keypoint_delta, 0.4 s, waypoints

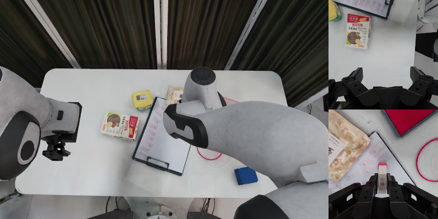R 102 813 299, -1 100 -1, 56 0 -83, 14. L -279 590 155, -1 100 0, -1 0 -100, 85. Camera 888, 0 92 38, 100 0 0

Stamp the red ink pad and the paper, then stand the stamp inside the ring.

R496516493510499491494499515
